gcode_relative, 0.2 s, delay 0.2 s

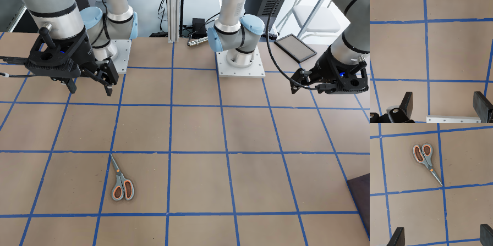R 536 -200 374, 8 -1 -100, -6 -100 1, 87. L 469 424 322, -16 8 -98, -2 -100 -8, 77. Camera 869 11 802, -50 5 -87, 1 100 5

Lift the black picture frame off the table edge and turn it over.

T2 G91 G1 X-39.0 Y44.0 Z-16.1 A-4.6 B3.8 C4.7 S49.6
